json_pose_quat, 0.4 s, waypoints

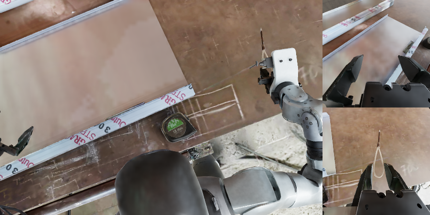R 226 -327 115, 65 -13 -75, -20 -98 0, 25. L 289 281 162, 58 -57 -58, -69 -72 1, 81. Camera 99 -7 956, 14 -5 -99, -32 -95 0
{"right": {"position": [0.226, -0.327, 0.115], "rotation": [0.036, 0.931, -0.092, 0.352], "gripper": 0.025}, "left": {"position": [0.289, 0.281, 0.162], "rotation": [0.175, 0.826, -0.328, 0.423], "gripper": 0.081}}

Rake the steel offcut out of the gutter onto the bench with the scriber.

{"right": {"position": [0.242, -0.311, 0.124], "rotation": [0.006, 0.942, 0.006, 0.337], "gripper": 0.000}, "left": {"rotation": [0.174, 0.825, -0.329, 0.426], "gripper": 0.082}}
